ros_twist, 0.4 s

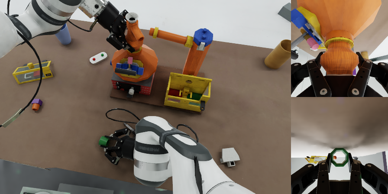R 288 186 24, 13 86 -50, -99 16 1, 37. L 619 126 240, -8 -70 -71, 99 -12 1, 73. Camera 140 4 763, 45 8 -89, 19 -98 1

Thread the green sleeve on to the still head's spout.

right_twist: {linear: {x: 0.003, y: 0.000, z: 0.035}, angular: {x: 0.01, y: 0.02, z: -0.01}}
right_gripper: {position: 0.000}
left_twist: {linear: {x: 0.000, y: 0.000, z: 0.000}, angular: {x: 0.00, y: 0.00, z: 0.00}}
left_gripper: {position: 0.033}
